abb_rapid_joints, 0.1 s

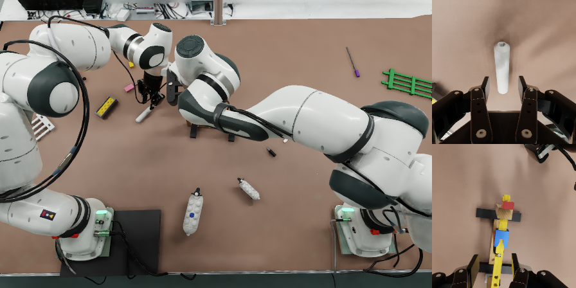R joints 86 37 -35 -84 17 118 -41, 378 84 214, 10 -1 -100, 99 3 10, 46. L joints -19 37 -10 -102 14 108 5, 470 323 52, -38 32 -87, -65 -76 1, 44. Camera -85 30 1055, 34 0 -94, -1 -100 0
T_ROB_R: MoveAbsJ [86.3,36.7,-35.0,-84.1,16.5,117.8,-41.5], vmax, fine, tool0;
T_ROB_R: g_MoveTo 46.2;
T_ROB_L: MoveAbsJ [-18.6,36.6,-9.9,-102.0,13.6,108.1,5.1], vmax, fine, tool0;
T_ROB_L: g_MoveTo 44.0;

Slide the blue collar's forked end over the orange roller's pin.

T_ROB_R: MoveAbsJ [80.4,43.2,-32.4,-75.2,22.9,112.8,-37.2], vmax, fine, tool0;
T_ROB_R: g_MoveTo 46.3;
T_ROB_L: g_MoveTo 43.9;
